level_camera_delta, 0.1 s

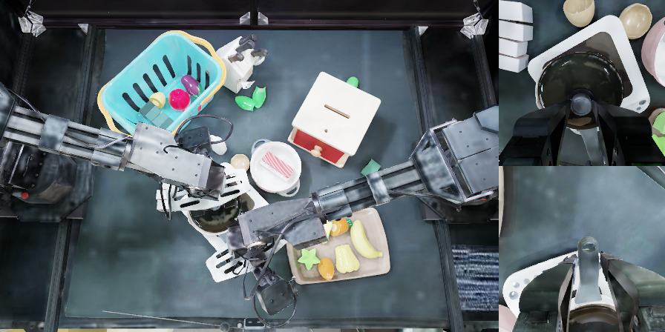R -8 718 3, -7 98 -20, -87 -16 -47, 21. L -67 701 118, 1 100 0, 97 -1 26, 23. Camera 799, 1 96 27, 100 -1 0

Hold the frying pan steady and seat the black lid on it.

R500500500500500500492 L495500496500501501486
